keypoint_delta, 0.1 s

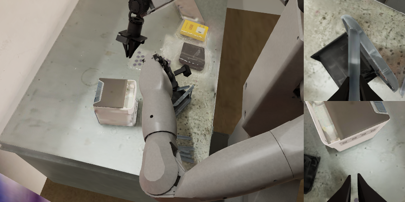R -100 822 735, -24 86 -44, -89 0 47, 9. L 92 918 625, 42 90 8, 20 -1 -98, 14. Camera 1058, 0 85 52, 100 0 0

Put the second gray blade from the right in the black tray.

R500500500504500498496500502 L499499508499499516505498489
